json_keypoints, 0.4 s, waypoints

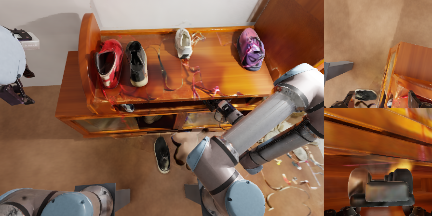R 521 -337 574, 87 44 -20, -45 89 1, 72. L 340 351 991, -1 4 -100, 98 21 0, 87. Camera 66 -3 1420, 41 -5 -91, -7 -100 2
{"right": {"points": [416.1, -389.6, 598.2, 541.7, -377.6, 573.9, 500.4, -295.5, 574.6]}, "left": {"points": [341.5, 346.5, 1110.6, 392.4, 362.3, 990.6, 288.2, 339.6, 990.8]}}

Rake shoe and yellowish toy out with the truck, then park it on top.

{"right": {"points": [410.3, -368.1, 599.1, 523.1, -325.3, 575.7, 494.5, -281.7, 575.8]}, "left": {"points": [341.7, 346.6, 1110.6, 392.9, 362.4, 990.5, 287.8, 339.5, 990.9]}}
